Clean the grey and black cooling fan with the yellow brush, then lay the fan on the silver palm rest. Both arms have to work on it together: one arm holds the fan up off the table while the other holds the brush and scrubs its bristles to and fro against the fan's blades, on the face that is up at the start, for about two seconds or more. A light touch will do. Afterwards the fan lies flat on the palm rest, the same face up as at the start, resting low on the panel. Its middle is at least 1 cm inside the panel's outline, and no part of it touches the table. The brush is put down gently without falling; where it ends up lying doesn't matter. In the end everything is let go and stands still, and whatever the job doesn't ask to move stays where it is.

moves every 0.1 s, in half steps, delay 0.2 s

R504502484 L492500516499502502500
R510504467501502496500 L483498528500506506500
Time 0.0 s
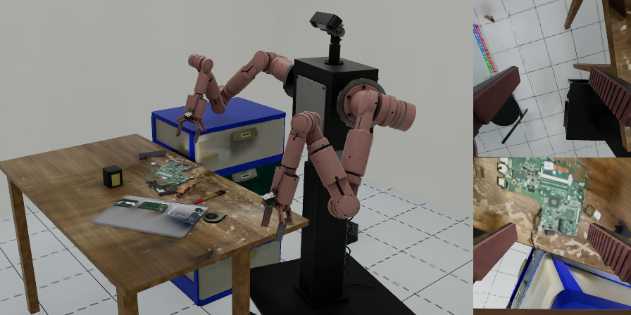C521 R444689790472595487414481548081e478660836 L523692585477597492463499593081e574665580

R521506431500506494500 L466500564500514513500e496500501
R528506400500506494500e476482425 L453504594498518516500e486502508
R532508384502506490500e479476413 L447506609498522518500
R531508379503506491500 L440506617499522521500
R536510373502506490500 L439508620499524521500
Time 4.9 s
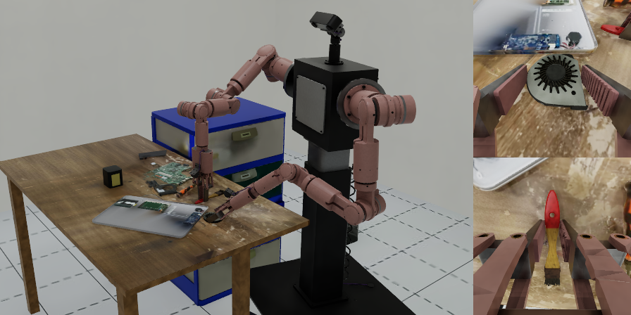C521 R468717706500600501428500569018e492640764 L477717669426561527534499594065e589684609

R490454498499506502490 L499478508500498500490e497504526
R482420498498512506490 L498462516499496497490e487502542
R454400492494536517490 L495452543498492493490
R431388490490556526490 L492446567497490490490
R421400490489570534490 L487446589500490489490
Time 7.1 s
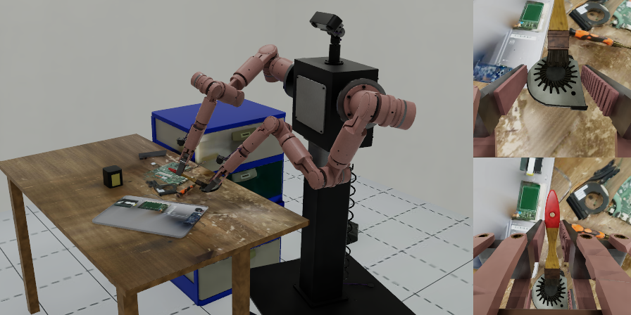C521 R446689703460592506518502598019e497631757 L473701696434574512517500598065e566671646

R532498488
R503504497
R473510509
R465512515
R465512515
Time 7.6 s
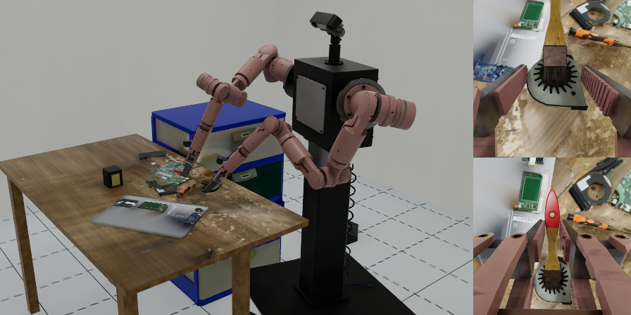C521 R451690701460592506518502598019e499632755 L473701696434574512517500598065e566671646

R494506504
R522500491
R533498486
R533498486
R503504497
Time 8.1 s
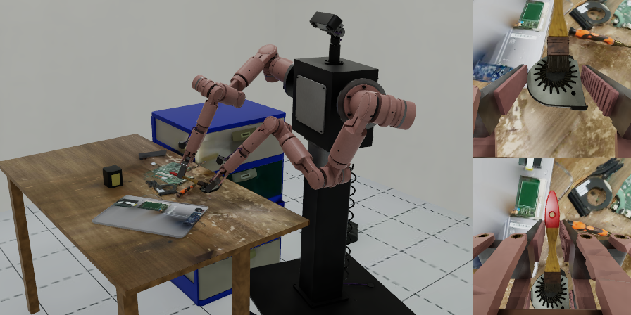C521 R449692702461592506518502598019e498632757 L473701696434574512517500598065e566671646

R475510510
R465512515
R463512514
R495506502
R524500492
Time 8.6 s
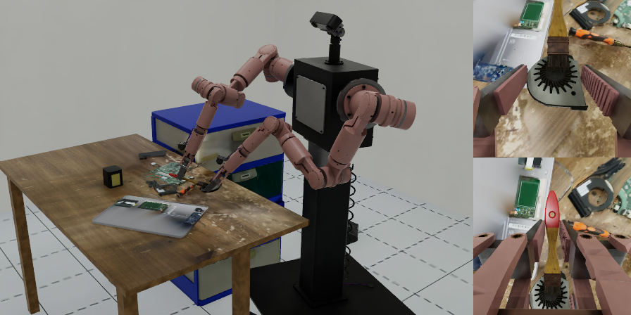C521 R446693702460592506518502598019e498633757 L473701696434574512517500598065e566671646

R533496486
R533496486
R503504497
R475510510
R465512515
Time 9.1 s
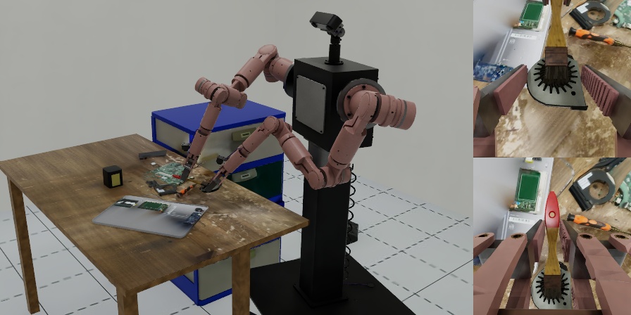C521 R451694701461592506518502598019e499633756 L473701696434574512517500598065e566671646

R465512513
R495506502
R524500492
R533496486
R533496486
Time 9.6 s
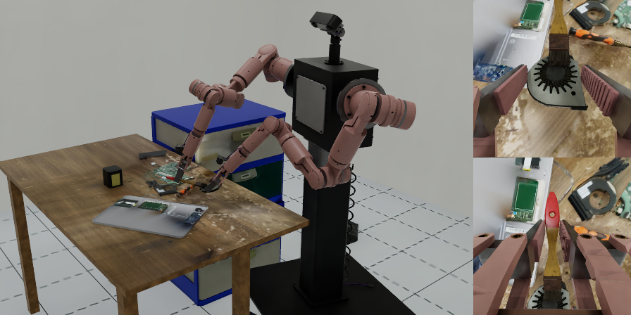C521 R446696703460592506518502598019e497634758 L473701696434574512517500598065e566671646

R503504497
R476510508
R467512515
R465512515
R494506504
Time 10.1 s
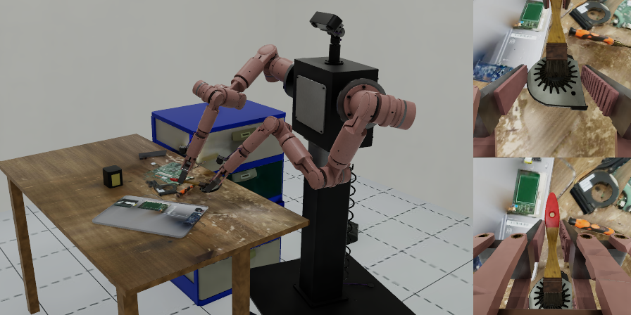C521 R447697702460592506518502598019e499634757 L473701696434574512517500598065e566671646

R524500492
R533498485
R535496485
R505502498
R473510509
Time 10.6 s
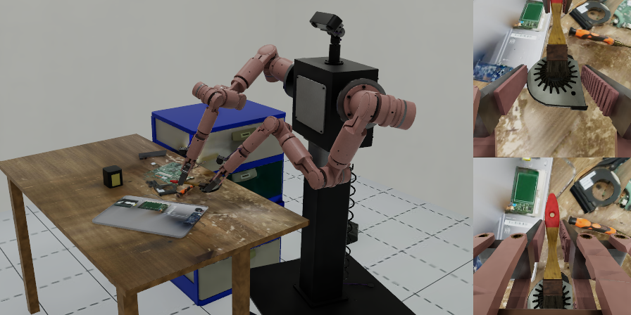C521 R449698701461592506518502598019e498635757 L473701696434574512517500598065e566671646

R465512515
R467512514
R477496511
R487480506
R494486500
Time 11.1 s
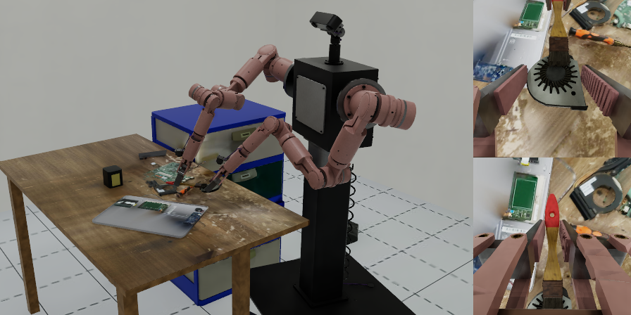C521 R444700703460592506518501598019e497635758 L473701696434574512517500598065e566671646

R498494499
hold
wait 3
R486496503 L505496498
R472490507 L510492495
R494474511501472503490 L488490474502498507490
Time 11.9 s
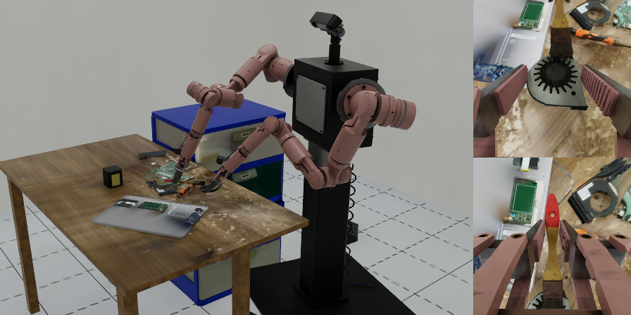C521 R442698704461592506518501598019e495635759 L473701696434574512518500598065e566672645

R517460513501444504490 L464490453504498512490e490512445
R557482506498432506490 L436504442502500513490e481506431
R596508505501424504490 L412516438501500515490
R599542502501424504490 L416528444503498514490
R592568504501426504490 L421540448502498513490
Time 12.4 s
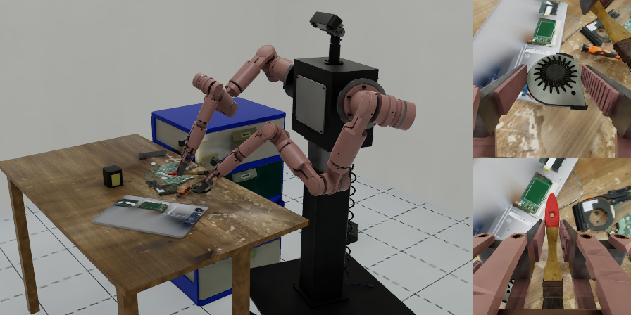C521 R449692705460591488474501597018e490647771 L463699687427567514517498598065e565673636

R562584506501446503490 L445550463501500509490
R535592504499464502490 L467554475502500507490
R518570504500484500490 L484544486
R507546505 L496536494
R502526501 L499522497
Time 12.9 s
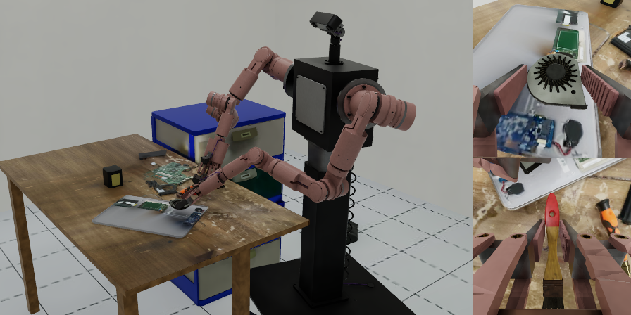C521 R467711706468590469429500570018e492663789 L447710678421559515517498598065e564674627

R501516503 L501514498
R500508500 L500508500
R500504500 L500504500
hold
hold
